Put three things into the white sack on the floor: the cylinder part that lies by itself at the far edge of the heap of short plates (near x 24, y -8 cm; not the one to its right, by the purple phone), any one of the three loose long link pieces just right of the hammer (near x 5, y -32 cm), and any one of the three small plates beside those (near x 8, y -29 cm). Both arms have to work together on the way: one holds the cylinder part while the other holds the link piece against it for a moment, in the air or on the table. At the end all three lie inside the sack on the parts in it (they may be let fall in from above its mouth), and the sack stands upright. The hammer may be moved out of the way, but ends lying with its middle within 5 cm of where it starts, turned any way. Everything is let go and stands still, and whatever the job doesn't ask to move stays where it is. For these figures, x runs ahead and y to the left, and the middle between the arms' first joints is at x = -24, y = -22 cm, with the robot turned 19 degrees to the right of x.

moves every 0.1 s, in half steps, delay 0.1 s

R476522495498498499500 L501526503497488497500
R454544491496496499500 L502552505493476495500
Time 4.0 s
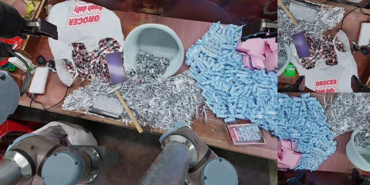C570 R582588322504589546400500509088 L427589332503590544400500507088

R417578482494492498500 L505590509488458491500
R389604476492490499500 L508620512483444489500
R366624469490488498500 L509640514480434486500
R354638467490486498500 L509652514478428485500
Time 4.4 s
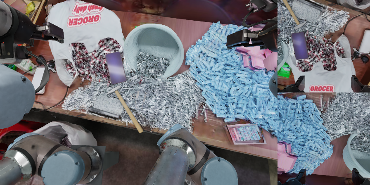C570 R574595321503590544400500506088 L428598333500591541400504492088

R347644464490486498500 L509660516478426485500
R342648464491484496500 L509662514478424485500
R340650463491484496500 L509664514479424483500
R339652463489484496500 L511664515477424482500
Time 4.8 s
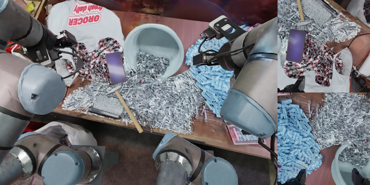C570 R556612317501592540400501500088 L429617335495595531408508462088

R339652461488486497500 L509664514477422482500
R339652461488486497500 L509664514477422482500
R339652461488486497500 L509666514476422484500
R339652461488486497500 L509666514476422484500
